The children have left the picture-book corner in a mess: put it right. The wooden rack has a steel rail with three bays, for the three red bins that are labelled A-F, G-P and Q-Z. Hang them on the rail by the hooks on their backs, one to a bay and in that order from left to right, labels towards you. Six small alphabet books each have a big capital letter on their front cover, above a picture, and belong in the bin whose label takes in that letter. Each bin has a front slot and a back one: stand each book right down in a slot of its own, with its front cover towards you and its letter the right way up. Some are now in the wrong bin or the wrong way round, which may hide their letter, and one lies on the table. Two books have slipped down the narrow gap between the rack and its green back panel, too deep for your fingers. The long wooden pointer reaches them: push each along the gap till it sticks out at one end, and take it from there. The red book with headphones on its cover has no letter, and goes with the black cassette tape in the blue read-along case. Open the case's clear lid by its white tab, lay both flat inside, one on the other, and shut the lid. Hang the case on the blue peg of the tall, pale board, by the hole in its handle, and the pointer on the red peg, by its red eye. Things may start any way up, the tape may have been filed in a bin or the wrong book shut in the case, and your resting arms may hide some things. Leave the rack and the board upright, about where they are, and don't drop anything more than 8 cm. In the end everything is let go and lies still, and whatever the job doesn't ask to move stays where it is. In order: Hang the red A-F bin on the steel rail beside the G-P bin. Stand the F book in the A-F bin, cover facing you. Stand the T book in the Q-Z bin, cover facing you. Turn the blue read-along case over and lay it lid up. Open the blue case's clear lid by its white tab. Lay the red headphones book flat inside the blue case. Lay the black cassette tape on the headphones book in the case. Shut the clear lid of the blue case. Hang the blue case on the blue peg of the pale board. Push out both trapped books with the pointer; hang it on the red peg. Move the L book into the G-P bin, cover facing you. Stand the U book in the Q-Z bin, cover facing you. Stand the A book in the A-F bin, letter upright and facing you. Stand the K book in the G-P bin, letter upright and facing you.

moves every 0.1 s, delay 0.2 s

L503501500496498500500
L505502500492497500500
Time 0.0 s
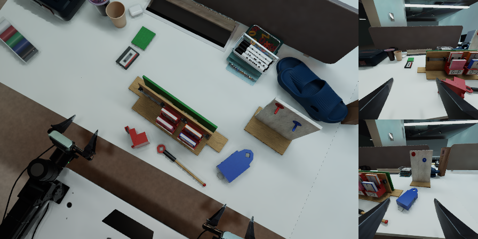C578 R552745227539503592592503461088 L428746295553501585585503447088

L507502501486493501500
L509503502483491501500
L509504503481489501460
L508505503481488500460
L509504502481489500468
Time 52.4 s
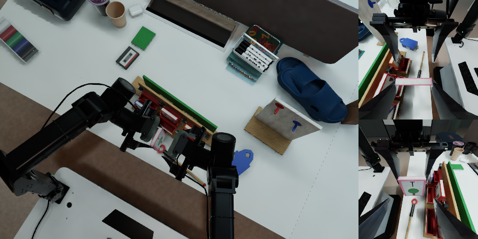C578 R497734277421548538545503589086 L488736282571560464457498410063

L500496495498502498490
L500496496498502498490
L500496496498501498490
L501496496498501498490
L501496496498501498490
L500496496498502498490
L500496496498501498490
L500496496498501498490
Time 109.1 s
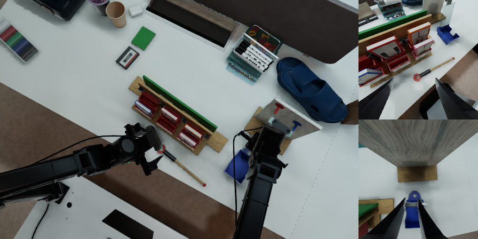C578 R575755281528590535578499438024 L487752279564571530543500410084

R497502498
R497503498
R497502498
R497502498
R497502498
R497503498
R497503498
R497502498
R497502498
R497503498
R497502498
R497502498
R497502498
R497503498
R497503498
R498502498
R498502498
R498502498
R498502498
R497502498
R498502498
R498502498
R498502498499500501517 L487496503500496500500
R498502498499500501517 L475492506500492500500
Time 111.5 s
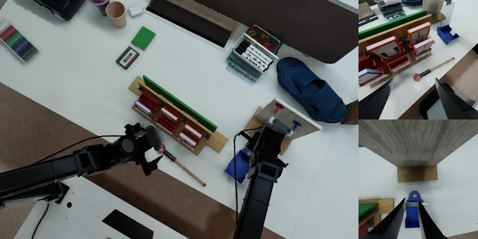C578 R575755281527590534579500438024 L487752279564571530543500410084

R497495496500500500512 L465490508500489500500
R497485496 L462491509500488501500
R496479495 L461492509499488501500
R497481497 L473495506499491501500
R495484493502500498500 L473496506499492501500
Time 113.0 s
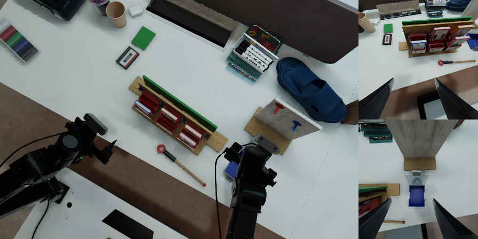C578 R562744268531586541580500440083 L446741287547570553575500434084

R482490495509502494500 L483496503500495500500
R482492498510503494500 L490498502499497501500
R475496498511503492500 L492498502
R465497498513501491500 L490497502500498500500
R480494500510502494500 L494498501
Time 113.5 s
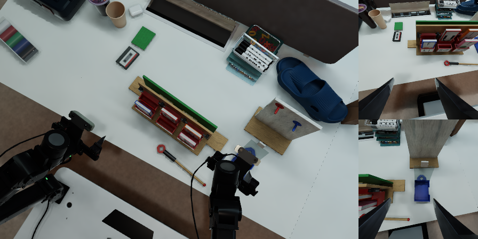C578 R547744263539576552581499441083 L437738290541571557581500442084

R481495503511503494500 L498499500
R474498505513503493500
R465501505514502492500
R480497504511503494500
R482497507511504494500
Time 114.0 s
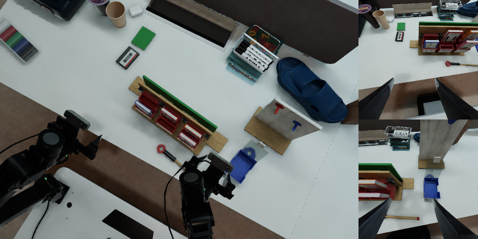C578 R532745263545563563582499443083 L435737290541570559582499443084

R476501509512503493500
R467504511514502492500
R480499508511503494500
R481498510511503494500
R477501512513503493500
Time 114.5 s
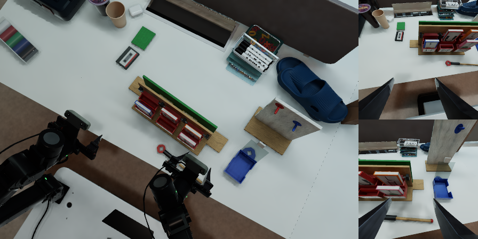C578 R519748266550549571582499443083 L435737290541570558582499443084

R469505515514502492500
R481500510511502495500
R483498512511502495500
R479500517512503493500
R471505521513502492500
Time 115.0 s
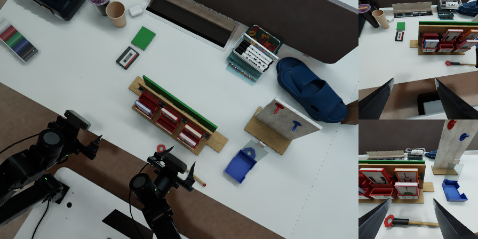C578 R509751271554535577582500443083 L435737290541570558582499443084

R482498514511502495500
R485496516511502495500
R483497522512502494500
R479502524511501494500
R486497517509501496500
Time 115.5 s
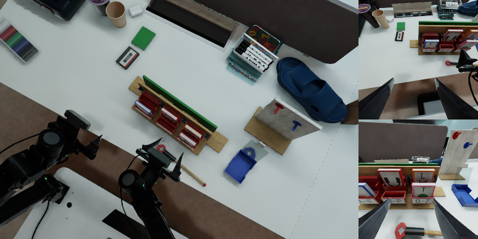C578 R498755280557518580582500443083 L435737290541570558582499443084

R492494515508502497500
R495495515507502497500
R496497514506501497500
R498496512505501498500
R497495510505500499500
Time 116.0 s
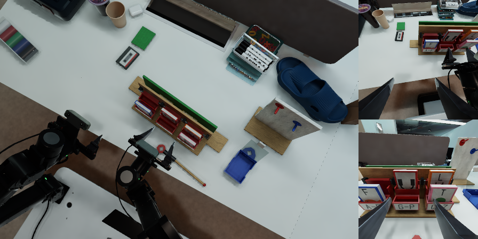C578 R492758289557504582582499443083 L435737290541570558582499443084

R498496507504500500500
R498497506503500500500
R499496507
R499497508503500499500
R500497508503500499500
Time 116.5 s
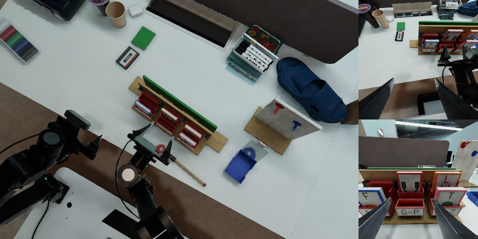C578 R491757293558500581581500442083 L435737290541570558582499443084

R500497505
R500496503
R499496501
R499497500
R499497500
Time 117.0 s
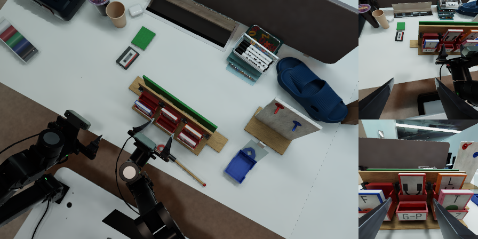C578 R491758295558498581581499442083 L435737290541570558582499443084

R500497500
R499497500
R499497500
R500497500
R499496500
R499496500
R499496500
R500496500
R499497500
R500497500
R500497500
R499497500
R499497500
R500497500
R500497500
R500497500
R500497500
R500497500
R500498500
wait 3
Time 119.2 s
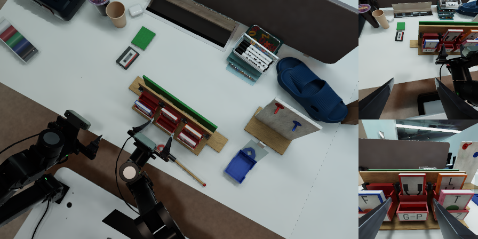C578 R491757295558498581581500442083 L435737290541570558582499443084

R505499507
R509499513
R510500514
R509502512
R505503510
R504503509
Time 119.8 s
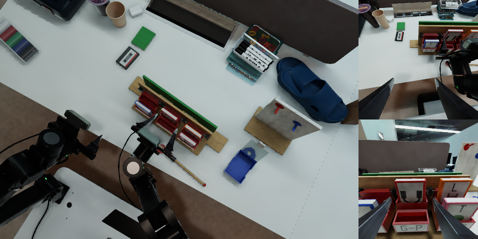C578 R495756300558497581581501442083 L435737290541570558582499443084

R504503507
R503503506
R503503506
R504503507
R503503506
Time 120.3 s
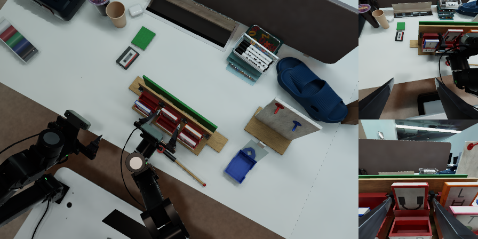C578 R497756303558497581581501442083 L435737290541570558582499443084

R502503503500500500467
R500503501500500500467
R499503501500500500480
R500502501500500500488
R500503500500500500488
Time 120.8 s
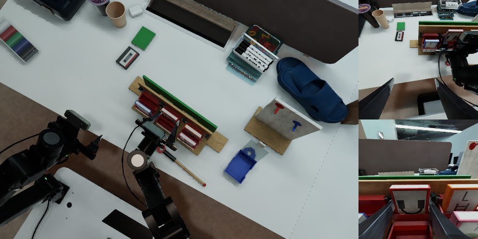C578 R497756305558497581581501442063 L435737290541570558582499443084

R500503500500500500488
R500502500
R500503500
R500503500
R500503500
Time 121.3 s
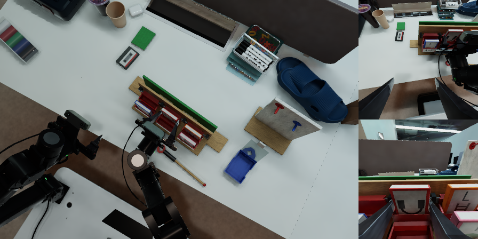C578 R497756305558497581581502442063 L435737290541570558582499443084

R500503500
R500503500
R500502500
R500502500
R500502500
R500502500
R500502500
R500502500
R500502500
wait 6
R500489500
R500477499
R500470499
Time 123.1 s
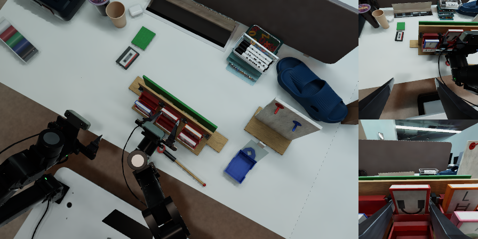C578 R497756305558497581582501442063 L435737290541570558582499443084

R500464498503500502490
R500466498503499501490
R500468499502498500490
R501467498500495497490
R502465497497492494490
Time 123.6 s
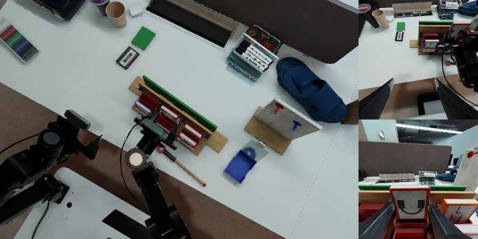C578 R498746305557498582582499443063 L435737290541570558582499443084

R506462496495488491490
R508460495494486489490
R509463493493485487490
R509467492493484487490
R511472491493484487490
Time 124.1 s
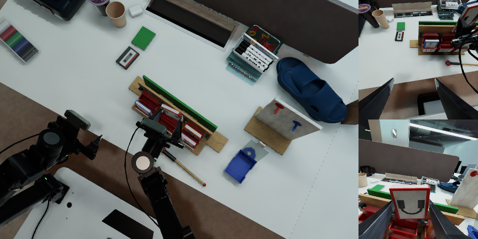C578 R501733303541501591589481459063 L435737290541570558582499443084

R512474490493484487490
R512477489493484487490
R512479489493484486490
R513482488493484486490
R513484488493484486490
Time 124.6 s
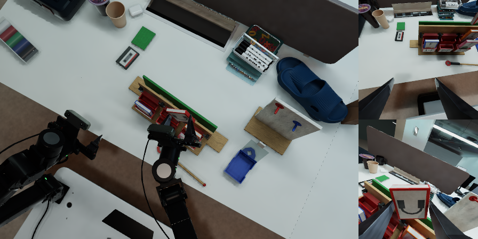C578 R507725298518509598590458487063 L435737290541570558582499443084

R513486488493483486490
R513489487493483486490
R513491487493483486490
R513491487493483486490
R513491487494483486490
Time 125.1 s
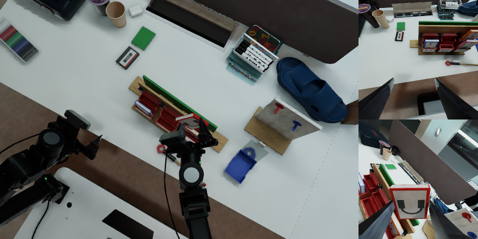C578 R515723293497524597579441517063 L435737290541570558582499443084

R513492487494483486490
R513495487494483486490
R514497486494483486490
R514499486494483486490
R513500486494482485490
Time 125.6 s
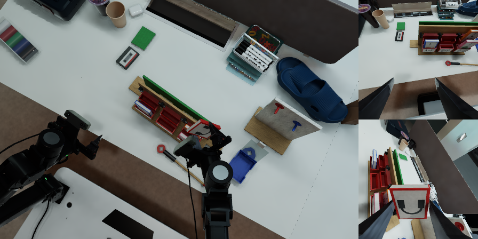C578 R523725287480541589559433544063 L435737290541570558582499443084

R513504487494482485490
R514507486493482485490
R514509486493482486490
R514510486493482486490
R514512486493482486490
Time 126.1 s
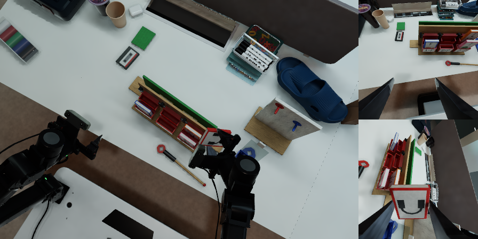C578 R531729281470556577534431564063 L435737290541570558582499443084

R515513486493482486490
R514515486493481486490
R514516486493481486490
R515517487493482486490
R516519487493482486490
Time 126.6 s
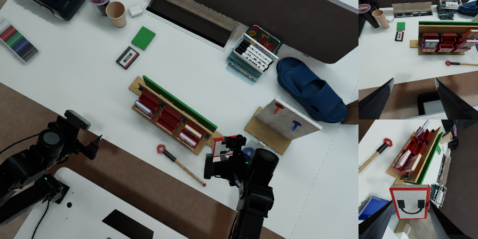C578 R540738275465575556499440580064 L435737290541570558582499443084

R517521487493483486490
R517522487493483486490
R518522488493483485490
R518523488493482485490
R518524488492483485490
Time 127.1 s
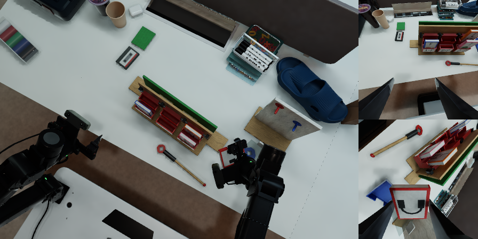C578 R548750269469588536468455583064 L435737290541570558582499443084

R517525489492483485490
R517526490492483485490
R515524492493484486490
R510516494495488491490
R508512496496490492490
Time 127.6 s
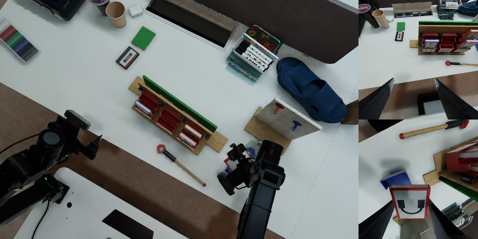C578 R555764264482597516440476577064 L435737290541570558582499443084

R507512497496490492490
R507512497496491492490
R506510498497492493490
R506507499498493494490
R504505499498493494490
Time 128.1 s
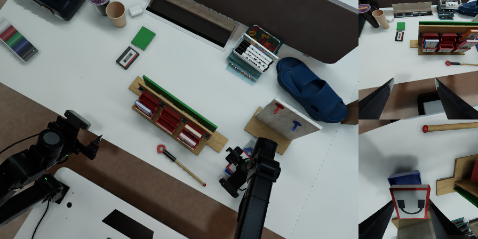C578 R558770262490599507429488570063 L435737290541570558582499443084

R504505499498494495490
R503505499498494495490
R503504500499495496490
R502502500499495495490
R503502501499495495490
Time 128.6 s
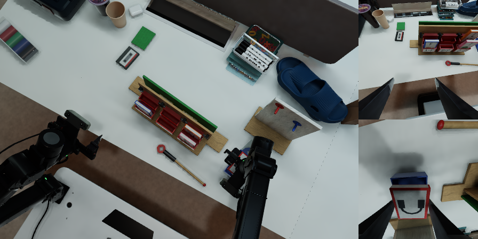C578 R559774261496600503423495564063 L435737290541570558582499443084

R502501500499496496490
R502499501500498498490
R501497501
R501497501
R501497501
